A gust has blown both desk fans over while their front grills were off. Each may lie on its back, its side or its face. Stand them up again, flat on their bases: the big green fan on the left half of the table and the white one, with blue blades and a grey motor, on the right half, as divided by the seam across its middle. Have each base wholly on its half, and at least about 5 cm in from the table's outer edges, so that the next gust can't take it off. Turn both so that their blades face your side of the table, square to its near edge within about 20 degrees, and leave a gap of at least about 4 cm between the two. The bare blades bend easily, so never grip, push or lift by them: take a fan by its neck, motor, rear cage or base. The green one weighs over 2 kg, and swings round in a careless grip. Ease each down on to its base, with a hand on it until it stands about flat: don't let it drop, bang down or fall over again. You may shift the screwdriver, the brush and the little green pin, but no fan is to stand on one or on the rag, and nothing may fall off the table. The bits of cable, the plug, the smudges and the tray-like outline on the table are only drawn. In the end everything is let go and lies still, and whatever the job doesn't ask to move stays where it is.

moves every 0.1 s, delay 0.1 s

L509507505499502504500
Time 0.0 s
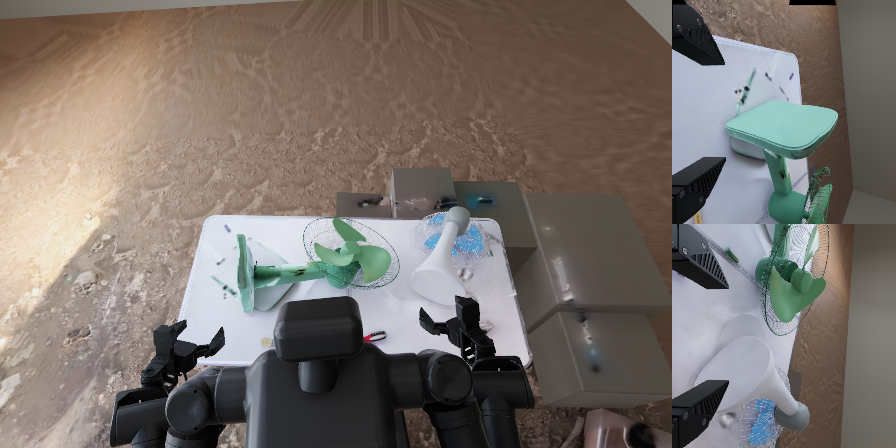C557 R569772360472557577594501533108e574723225 L400776345516558580598500480108e415732214

L519514510498505507500
L532515512497508507500e467494508
L534516512497509507500e462495512
L537517509496510507500
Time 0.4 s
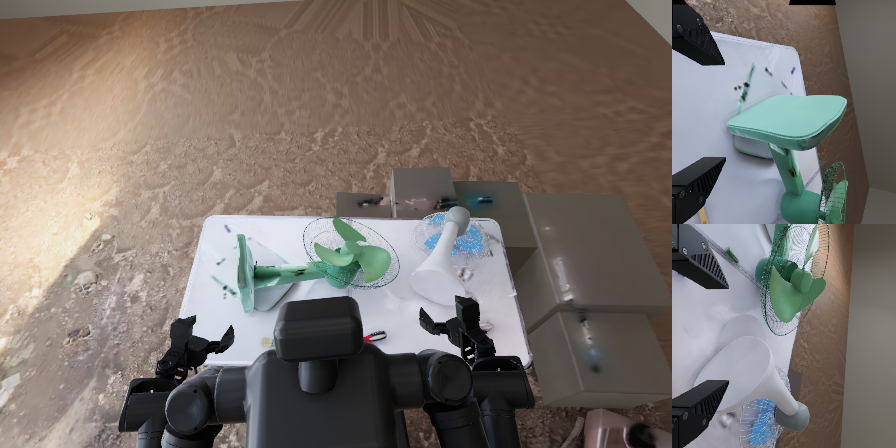C557 R569772360472557577594501533108e574723225 L406781350514562577596510474108e407732217

L524511505497506504500
L526505506498506504500
L529509507497508506500
L539509509497511506500
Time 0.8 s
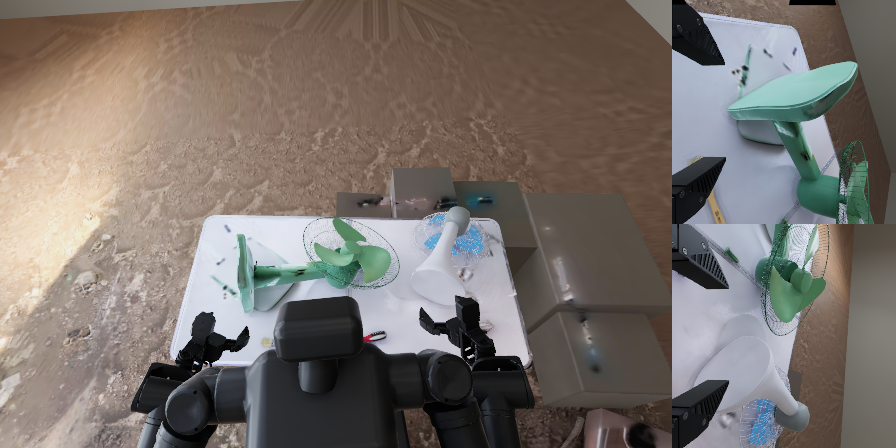C557 R569772360472557577594501533108e574723225 L417786352516568572592516464108e397733223

L525505506498507503500
L526502506498508503500
L531506507497510505500e472511539
L537504510498512505500e472514547
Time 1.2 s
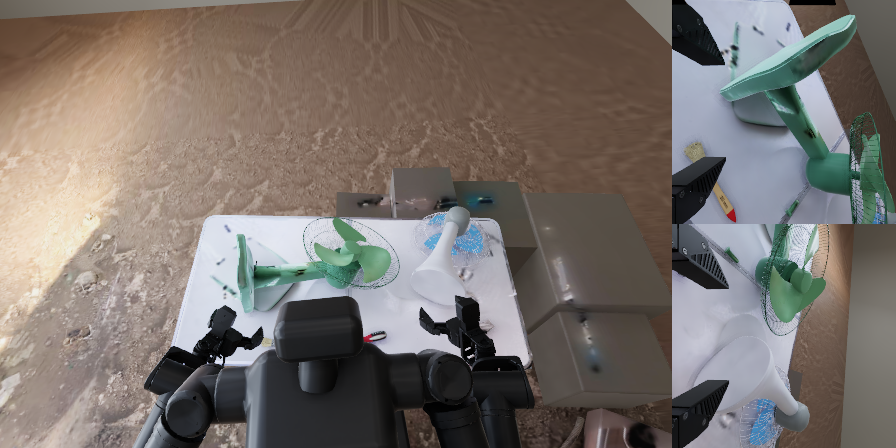C557 R569772360472557577594501533108e574723225 L428790354519573566586520453108e388738234

L536504510499513506500
L537503512500514506500
L532503510500512505500
L529503513500512507500
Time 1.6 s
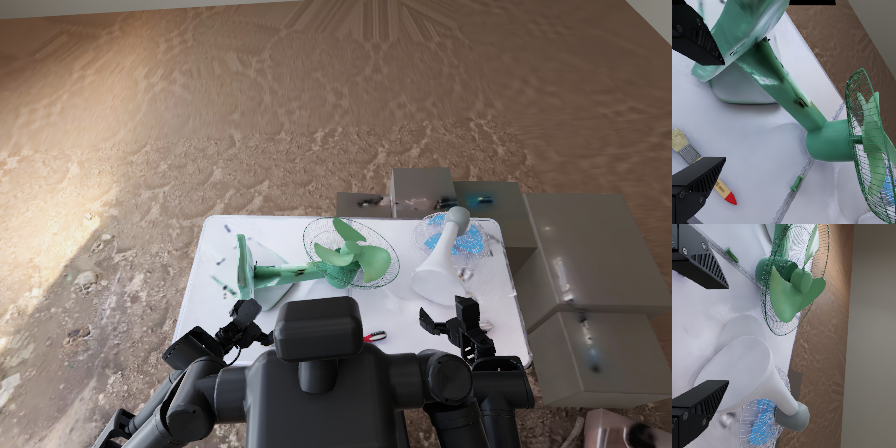C557 R569772360472557577594501533108e574723225 L442792358524576561575525439108e379743254

L532504516501514509500
L523500514502510506500
L519501515503510507500e493496544
L520504520504513510500e494492555
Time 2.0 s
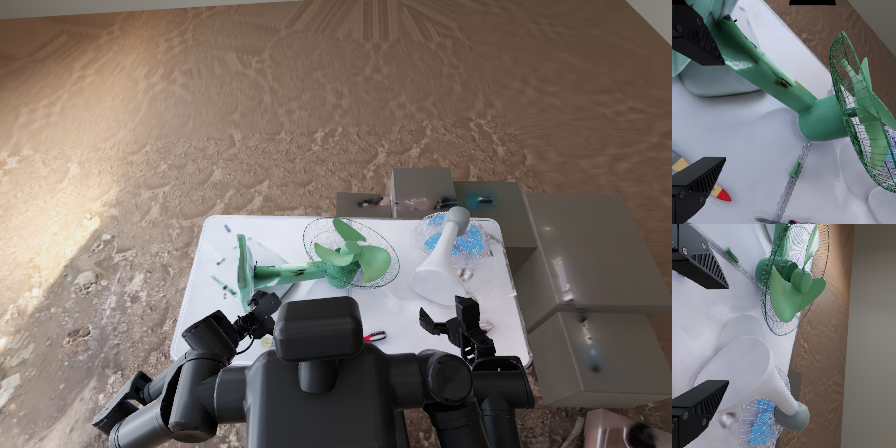C557 R569772360472557577594501533108e574723225 L452793363526578557561532428108e377747275

L518503527506515513500
L516503526507514513500
L512504527508513514500
L509505528508512514500
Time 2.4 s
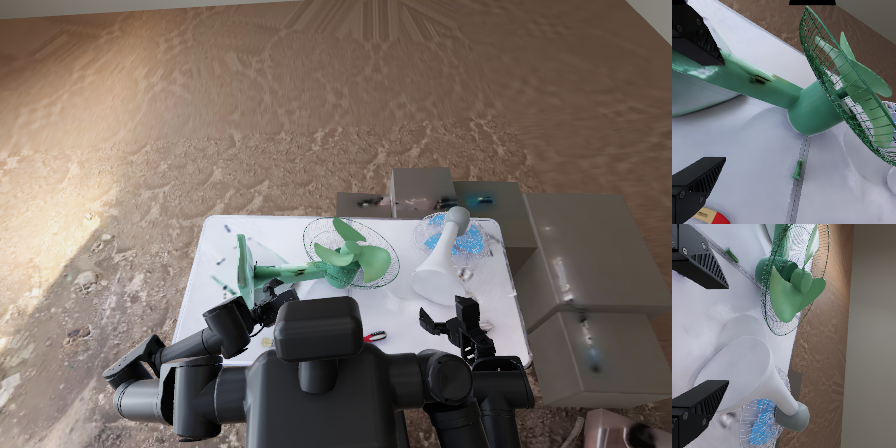C557 R569772360472557577594501533108e574723225 L459795373524577559540547422108e376743296

L505504527507510513500
L503504523506508512500
L502503519506506510500
L500502510503504505500
